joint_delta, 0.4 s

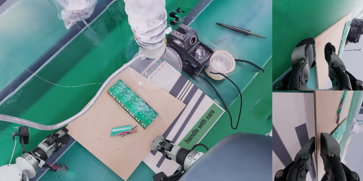R joints -125 -59 55 -116 -163 -1 34, 216 -125 28, 81 17 -56, 57 3 82, 9. L joints 34 -77 -23 -23 -30 -20 -58, 493 74 18, 12 -83 -55, 8 -54 84, 18. Camera 212 -17 945, 20 -22 -95, -74 -67 0

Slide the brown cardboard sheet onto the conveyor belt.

R588482465521534451522491 L497721541068559802587499
